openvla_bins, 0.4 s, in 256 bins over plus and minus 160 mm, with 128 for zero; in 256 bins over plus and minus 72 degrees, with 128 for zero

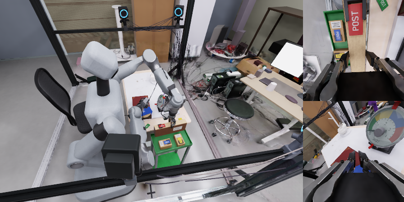R -38 -1 1320, 29 -26 92, 74 67 -4, 13. L 160 202 1150, 0 71 71, -26 -68 68, 46. Camera 1070, 1 -71 -71

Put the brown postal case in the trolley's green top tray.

128 128 128 128 128 128 36 129 144 145 128 128 128 3
